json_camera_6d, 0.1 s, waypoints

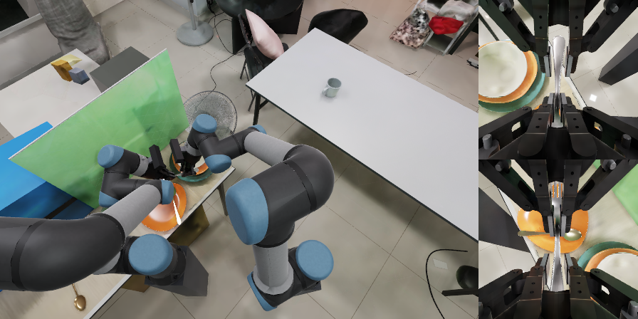R -225 47 1099, -40 58 71, -36 -81 46, 20. L -278 64 1090, 45 27 85, 37 81 -45, 7. Camera 1229, 1 -49 -87
{"right": {"position": [-0.225, 0.047, 1.099], "rotation": [-0.845, 0.075, -0.530, -0.359, -0.813, 0.458], "gripper": 0.020}, "left": {"position": [-0.278, 0.064, 1.090], "rotation": [0.812, -0.516, -0.272, 0.367, 0.815, -0.449], "gripper": 0.007}}

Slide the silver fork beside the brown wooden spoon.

{"right": {"position": [-0.223, 0.042, 1.092], "rotation": [-0.848, 0.070, -0.526, -0.351, -0.818, 0.456], "gripper": 0.027}, "left": {"position": [-0.277, 0.064, 1.089], "rotation": [0.811, -0.520, -0.270, 0.372, 0.813, -0.448], "gripper": 0.000}}
